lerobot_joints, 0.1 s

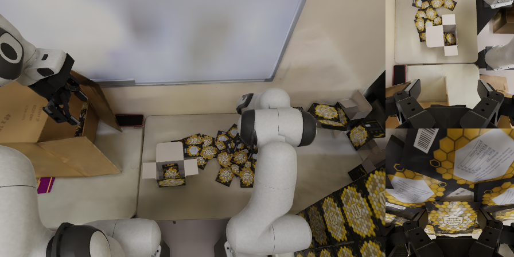R joints -1 38 -14 -111 22 105 -39, 437 -281 18, -56 37 -74, -56 -83 1, 73. L joints 0 -30 19 -107 -7 73 61, 325 332 561, -1 -30 -96, -100 2 1, 85. Camera -102 11 1097, 55 -3 -84, -4 -100 1
{"right_j1.pos": -0.5, "right_j2.pos": 38.0, "right_j3.pos": -13.6, "right_j4.pos": -110.5, "right_j5.pos": 21.6, "right_j6.pos": 104.9, "right_j7.pos": -39.1, "right_grip.pos": 86, "left_j1.pos": 0.1, "left_j2.pos": -30.3, "left_j3.pos": 19.0, "left_j4.pos": -107.2, "left_j5.pos": -7.2, "left_j6.pos": 72.7, "left_j7.pos": 60.8, "left_grip.pos": 100}

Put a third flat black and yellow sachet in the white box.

{"right_j1.pos": -0.6, "right_j2.pos": 38.6, "right_j3.pos": -13.7, "right_j4.pos": -110.4, "right_j5.pos": 21.4, "right_j6.pos": 105.2, "right_j7.pos": -39.0, "right_grip.pos": 67, "left_j1.pos": 0.1, "left_j2.pos": -30.3, "left_j3.pos": 19.0, "left_j4.pos": -107.2, "left_j5.pos": -7.2, "left_j6.pos": 72.7, "left_j7.pos": 60.8, "left_grip.pos": 100}
